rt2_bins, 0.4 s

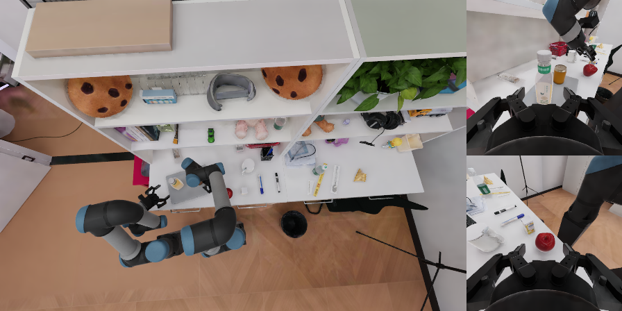R 325 -166 139, -48 -58 -66, -77 64 0, 85. L 346 191 159, 56 -72 -40, -79 -61 0, 85. Camera 123 -230 1553, 27 -4 -96, -14 -99 0

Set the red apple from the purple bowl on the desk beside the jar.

0 128 128 128 128 128 128 0 128 128 128 128 128 128 0
